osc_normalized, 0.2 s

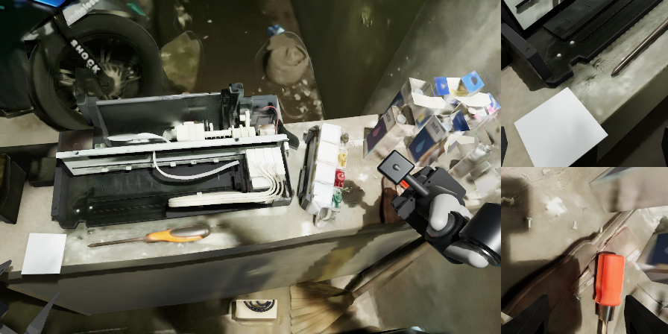R 475 -320 96, 62 -5 -78, 56 -67 49, 44. L 347 341 63, 82 -42 -39, -55 -78 -31, 89. Camera 212 35 713, 46 -9 -88, -7 -100 7

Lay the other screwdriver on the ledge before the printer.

[0.023, -0.114, -0.032, -0.010, 0.011, -0.058, 0.02, 0.000, 0.000, 0.000, 0.000, 0.000, 0.000, -0.98]
